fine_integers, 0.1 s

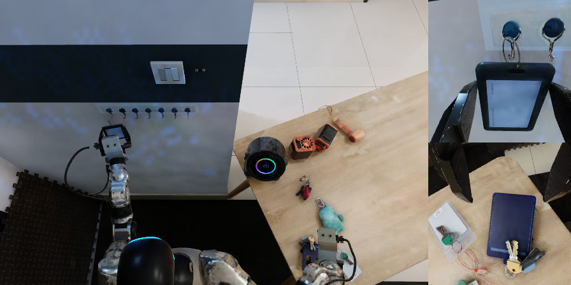R -19 -467 123, 29 -22 -93, 26 95 -15, 71. L 464 156 262, 99 10 7, 11 -99 -10, 68. Camera -56 -124 1121, 45 -5 -89, -13 -99 -1
-1859,-46674,12264,3336,27871,-2736,7051,46448,15611,26244,-20535,-35,-21822,6790

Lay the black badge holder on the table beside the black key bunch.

-1857,-46675,12264,3327,27877,-2742,7132,45728,15296,26352,-20598,64,-21827,2697
